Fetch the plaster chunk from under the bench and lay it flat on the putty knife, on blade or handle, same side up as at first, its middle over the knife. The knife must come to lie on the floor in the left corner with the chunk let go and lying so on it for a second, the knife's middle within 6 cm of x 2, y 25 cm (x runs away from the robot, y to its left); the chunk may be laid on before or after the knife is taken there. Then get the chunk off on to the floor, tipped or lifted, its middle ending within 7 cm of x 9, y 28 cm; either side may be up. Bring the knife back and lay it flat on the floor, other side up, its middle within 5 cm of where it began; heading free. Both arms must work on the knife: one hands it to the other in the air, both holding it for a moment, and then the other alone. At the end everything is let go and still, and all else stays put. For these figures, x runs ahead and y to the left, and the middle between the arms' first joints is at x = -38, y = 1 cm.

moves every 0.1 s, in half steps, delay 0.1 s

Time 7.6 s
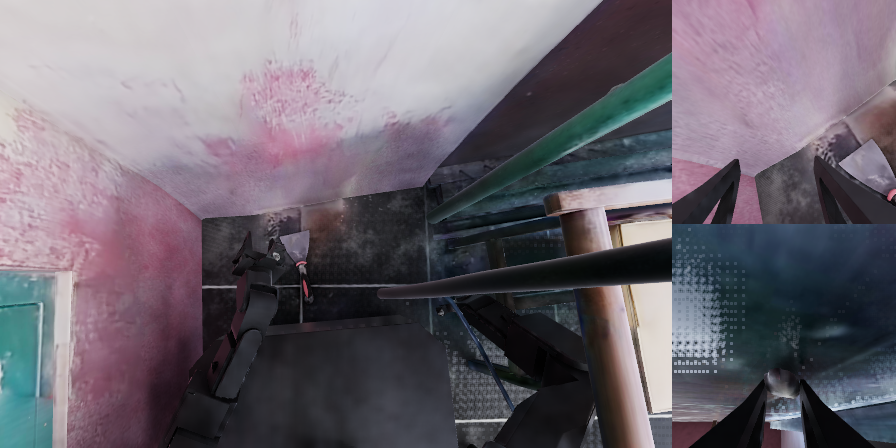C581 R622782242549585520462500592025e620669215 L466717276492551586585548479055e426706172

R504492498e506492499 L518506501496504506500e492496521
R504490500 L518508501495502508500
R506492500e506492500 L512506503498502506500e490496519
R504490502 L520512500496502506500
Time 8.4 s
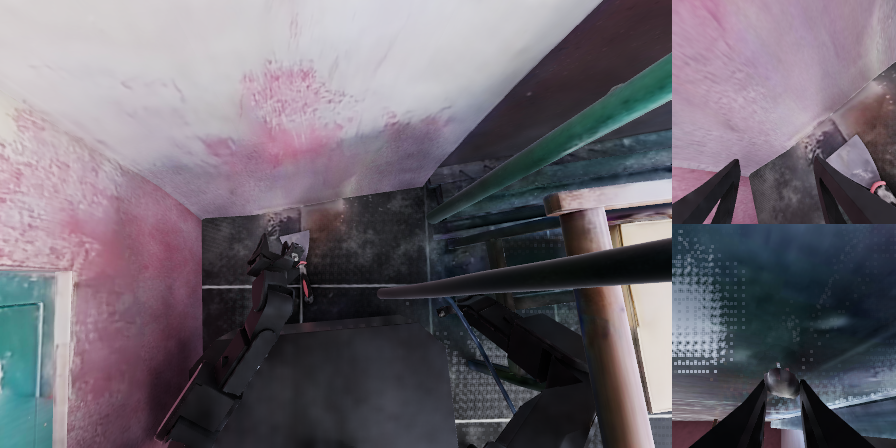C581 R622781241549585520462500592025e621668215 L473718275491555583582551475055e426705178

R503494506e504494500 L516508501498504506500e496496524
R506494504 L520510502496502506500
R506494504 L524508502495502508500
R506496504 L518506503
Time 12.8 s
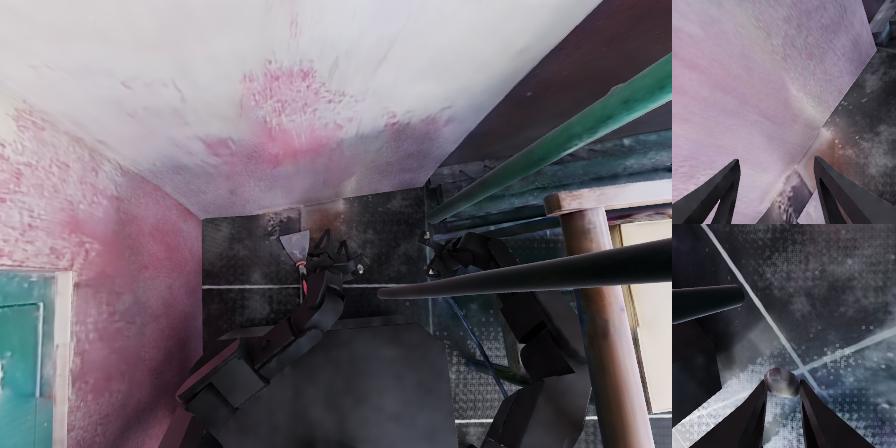C581 R577761259462588471559548565025e617668221 L512718278516542589568561459055e437705195

R437498505486536523490 L532498505506510499500
R438500503486536523490 L528502502504508500500
R434496503486536525490 L530500502504508500500
R433486512486536521490 L532498505502506498500
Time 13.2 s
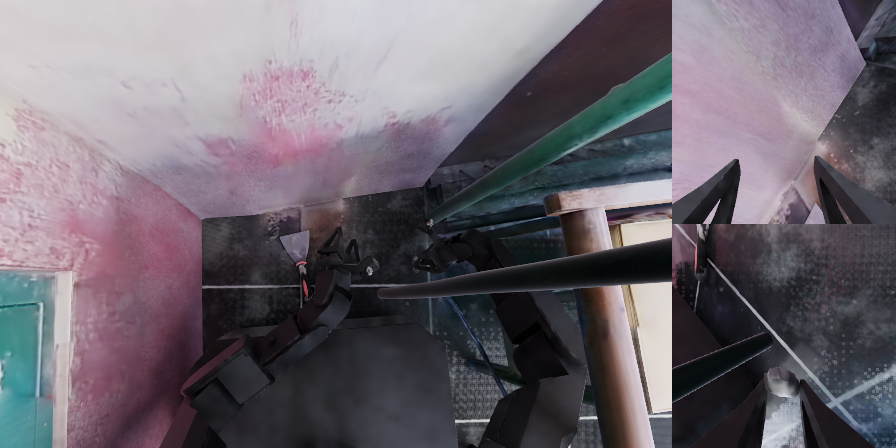C581 R568758264441578478566562542025e616671219 L518717279522539589565562457055e440705197

R432478516487536517490 L532500505502504500500
R431464528489536515490 L534500505
R437456533489536511490 L534502503
R444444544490536505490 L532502505
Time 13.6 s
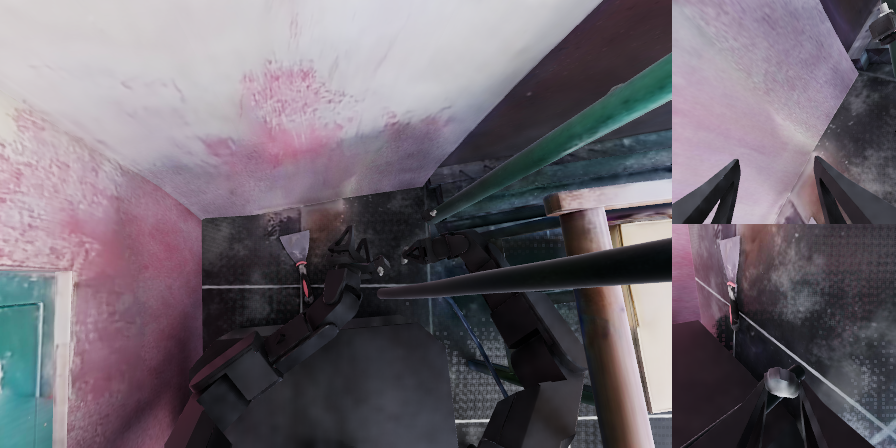C581 R558751271431572490570570514025e616673217 L524717280524538589564563456055e445705199

R448434548490538503490 L530502504
R455426554490538501490 L530502506
R463424559492538497490 L532502507
R464418569494538498490 L532502507
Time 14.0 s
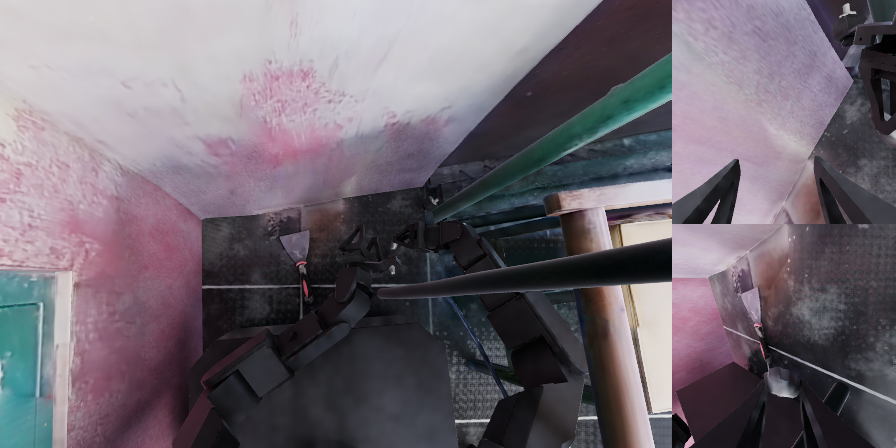C581 R552741281432574504572567483025e616672217 L531717281525538589564563456055e450704201

R458412571494538500490 L532502505e522490524
R455426560494532500490 L530502504e520490526
R446436550496526504490 L532502507
R449456534498518504490 L518504503
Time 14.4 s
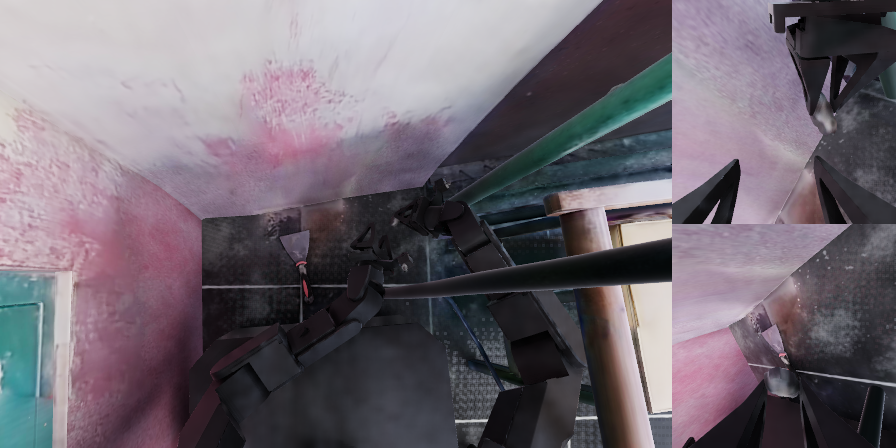C581 R549727294439577517567562460025e615670221 L537717282524537590564563456055e455703205

R462468525500512504490 L508504499
R473484512500504504490 L496504500
R476492504 L494504500e493496509
R480498500 L494504500e493496509
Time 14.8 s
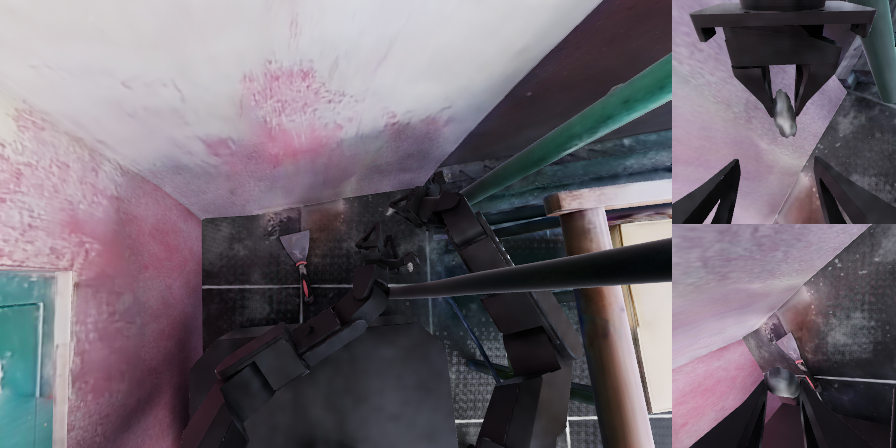C581 R547723297440577520565562456025e613671224 L539717282525538589565562456055e457703206

R480500498 L496502502
R480498498 L494504501
R484498499 L494504501
R492500499 L496504500
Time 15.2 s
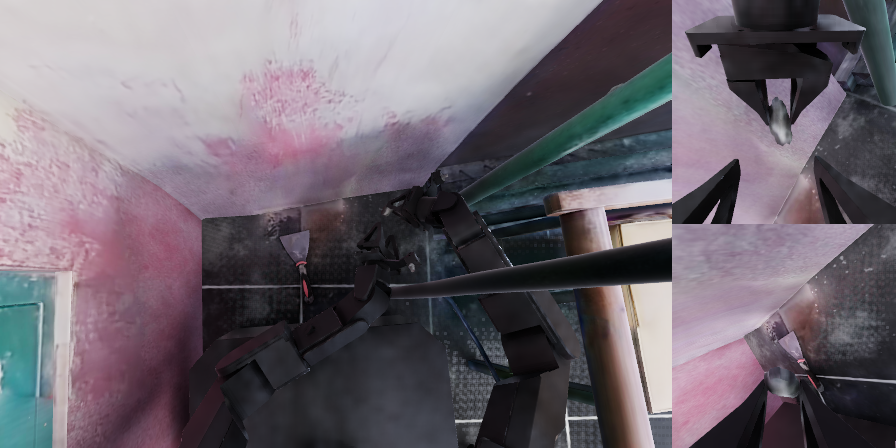C581 R544723297438576520564563456025e612671224 L539716282525537589564563456055e457702206

R500500500 L496504500
R500502500 L496504500
L496504500
hold
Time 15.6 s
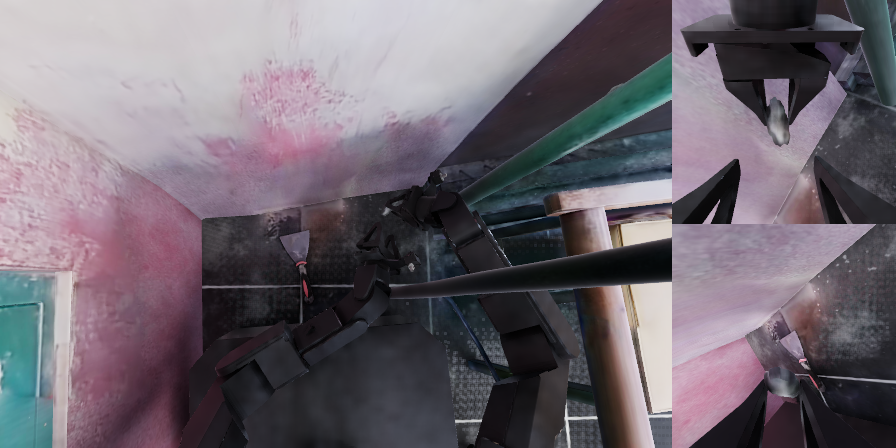C581 R544723297438576520564563456025e612672224 L539717282525537589564563456055e457702206

hold
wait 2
L502512518
L505522533
L505524541
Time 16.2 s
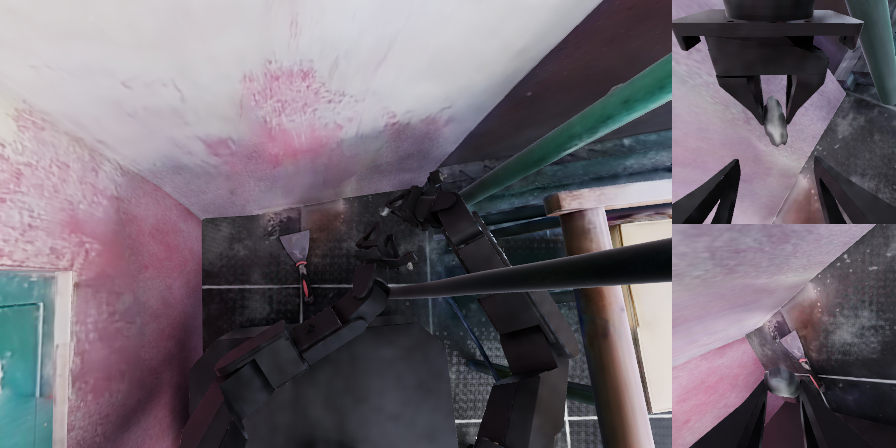C581 R544723297438576520564563456025e612672224 L538720284525538589563563455055e457702207

L506510529
L512498523
L514496521502498496500e514486525
L510500523e514484527
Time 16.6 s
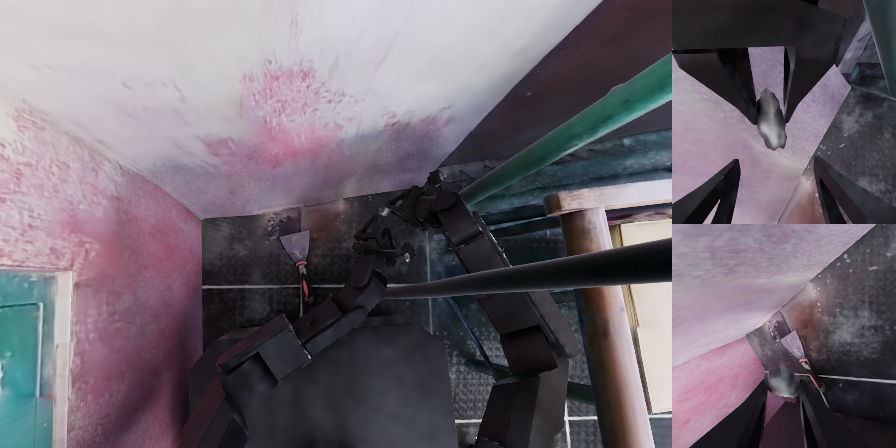C581 R544723297438576520564563456025e612672224 L537724289523538589565562457055e458700210

L514498519
L515502511
L517500511
L517496515
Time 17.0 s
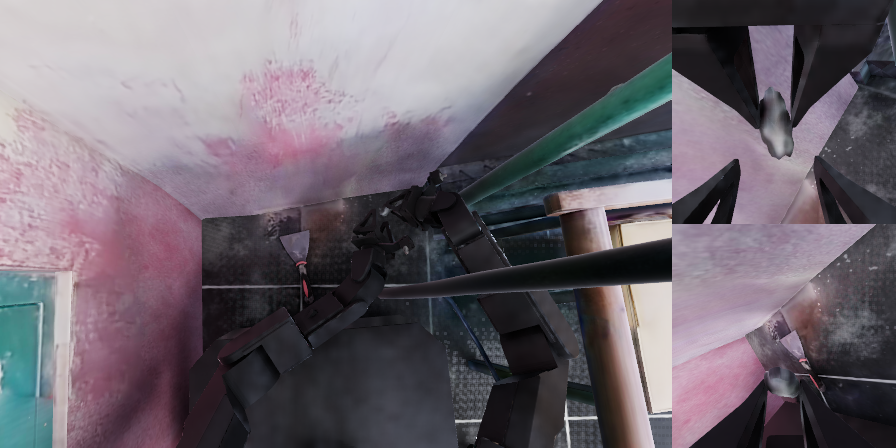C581 R544723297438576520564563456025e612672224 L538726292523538590564564456055e459699213

L515492513
L513492507e507490517
L510490503e503492514
L512486503
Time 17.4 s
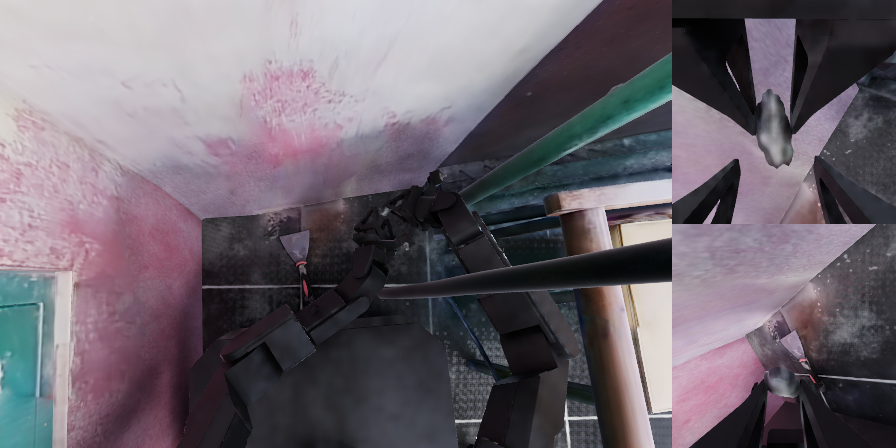C581 R544723297438576520564563456025e612672224 L539725294523538590564563457055e460698215

L508490499
L510492499
L506494499
L506494499
L506494499
L506494499
L504496498
L504496498
L504496500
L504496500
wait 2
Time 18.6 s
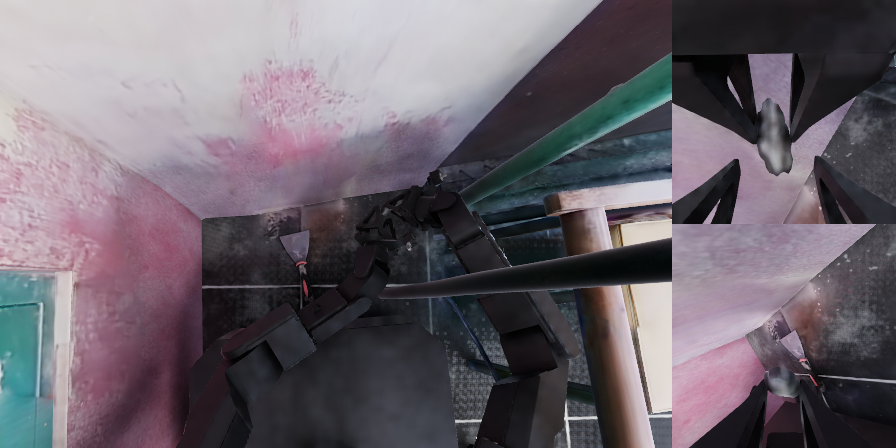C581 R544723297438576520564563456025e612672224 L540725293524538590564563457055e461697216

hold
hold
L500498504500500498460
L501496506500500498460
L501498506500500500468
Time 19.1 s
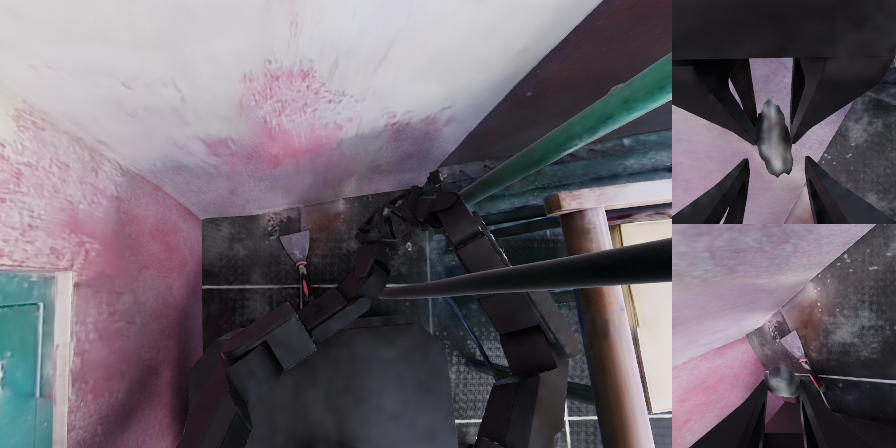C581 R544723297438576520564564457025e612672224 L540725294524537590564563456021e461697216

L500498504500498500489
L500498504500500500490
L502498504500500498490
L500498504500500500490
L500498504
L500496504
L500498504
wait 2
R500500500500500500536
